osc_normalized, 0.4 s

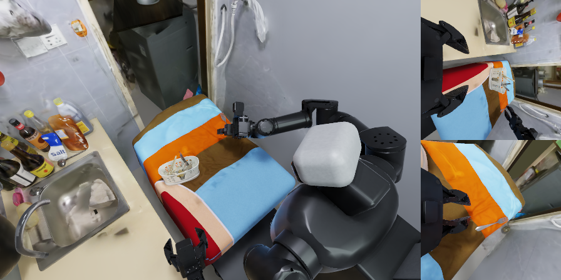R 575 -127 80, 55 -5 -83, -50 -82 -28, 34. L 263 338 179, 77 -21 -60, -27 -96 -1, 92. Camera 84 341 1032, 44 -34 -83, -61 -79 0

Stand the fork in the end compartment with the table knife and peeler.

[0.021, -0.321, -0.193, -0.445, -0.170, 0.245, 0.26, 0.000, 0.000, 0.000, 0.000, 0.000, 0.000, -1.00]
